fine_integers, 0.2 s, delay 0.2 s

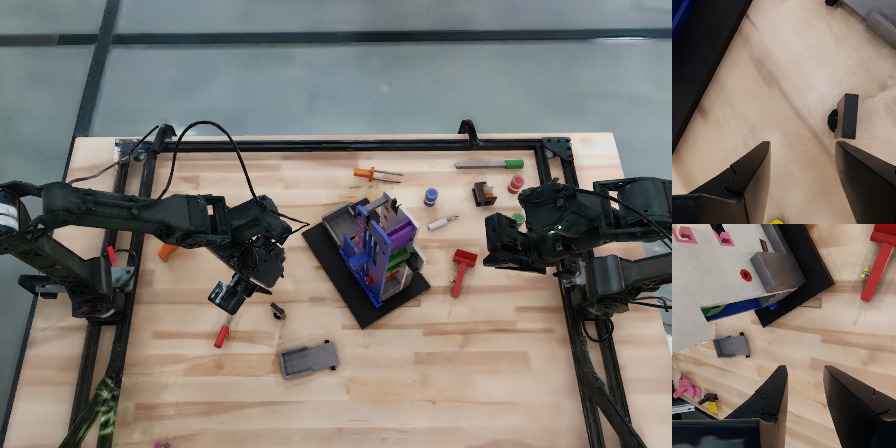R 9 -236 219, 2 58 -82, -3 -82 -58, 19. L 30 139 74, -17 -44 -88, -84 54 -11, 34. Camera -310 11 1041, 43 1 -90, 0 -100 -1
939,-23610,21877,-25250,512,-125,1926,3010,13941,7436,12837,-24195,4510,3363

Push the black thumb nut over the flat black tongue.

957,-23617,21894,-25240,506,-133,1960,2412,15162,7701,12234,-24172,3753,3378
